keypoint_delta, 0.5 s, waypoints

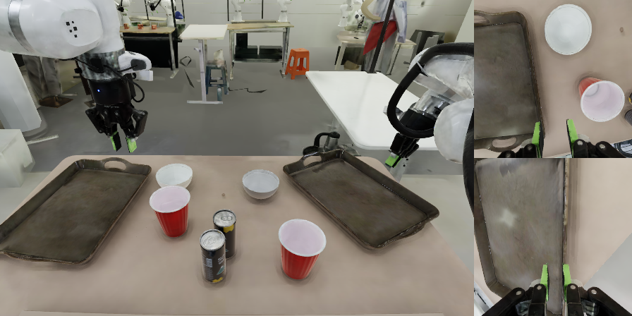R 503 490 722, -46 86 -23, 75 51 41, 19. L -264 332 554, 0 100 0, 98 0 -18, 30. Camera 569, 0 55 83, 100 -1 0

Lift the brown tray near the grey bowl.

R515505511493493492500500494 L500500500500500500500500500
